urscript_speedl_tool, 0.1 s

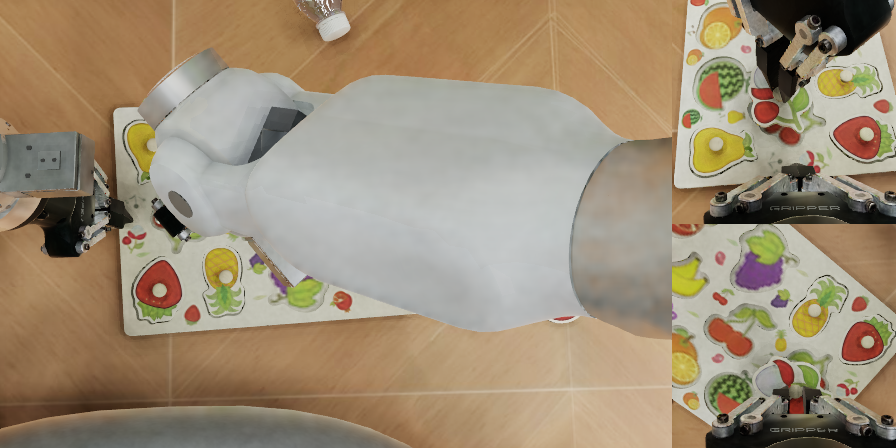R 16 795 142, -8 100 6, -74 -1 -68, 12. L -44 828 130, 43 90 1, 1 0 -100, 0. Camera 846, 18 97 15, 98 -18 0

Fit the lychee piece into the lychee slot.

speedl(in_tool([-0.011, 0.020, 0.014, -0.12, -0.09, -1.60]), a=5) # right
rq_move(235) # right
speedl(in_tool([0.000, 0.000, 0.000, 0.00, 0.00, 0.00]), a=5) # left
rq_move(255) # left
